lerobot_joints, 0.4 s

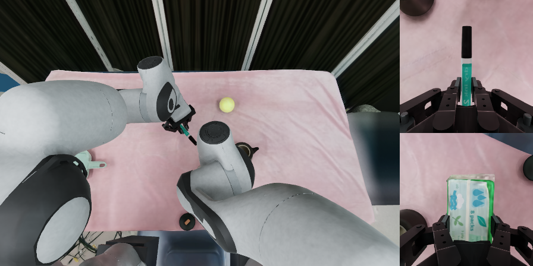R joints -4 -6 37 -157 7 143 135, 306 -64 110, -12 -7 -99, -45 89 -1, 53. L joints -5 18 -12 -127 -17 138 92, 492 63 102, -17 -22 -96, -65 76 -6, 15. Camera 163 -14 881, 37 1 -93, 5 -100 1
{"right_j1.pos": -4.0, "right_j2.pos": -6.5, "right_j3.pos": 36.8, "right_j4.pos": -156.8, "right_j5.pos": 6.8, "right_j6.pos": 143.2, "right_j7.pos": 135.0, "right_grip.pos": 62, "left_j1.pos": -4.6, "left_j2.pos": 18.4, "left_j3.pos": -11.6, "left_j4.pos": -126.8, "left_j5.pos": -16.8, "left_j6.pos": 137.6, "left_j7.pos": 92.3, "left_grip.pos": 18}

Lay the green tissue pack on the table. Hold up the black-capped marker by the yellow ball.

{"right_j1.pos": -2.7, "right_j2.pos": 3.8, "right_j3.pos": 39.1, "right_j4.pos": -151.5, "right_j5.pos": -3.8, "right_j6.pos": 145.4, "right_j7.pos": 139.6, "right_grip.pos": 15, "left_j1.pos": -0.5, "left_j2.pos": 13.2, "left_j3.pos": -10.7, "left_j4.pos": -131.3, "left_j5.pos": -25.1, "left_j6.pos": 133.2, "left_j7.pos": 90.0, "left_grip.pos": 0}
